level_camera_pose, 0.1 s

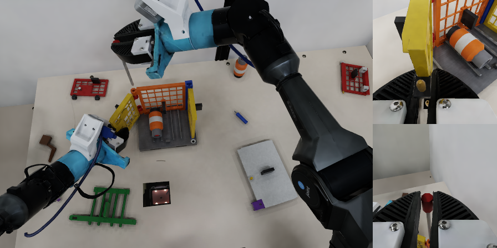R -125 385 346, -92 36 15, 15 -2 99, 13. L -173 626 267, 39 57 72, 88 -1 -47, 8. Camera 686, 0 91 42, 100 0 0
R469596336408536515515498599013 L457656317539557572588499453008

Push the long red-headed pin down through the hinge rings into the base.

R469598336408536515515498599000 L457657317539558572588499453000
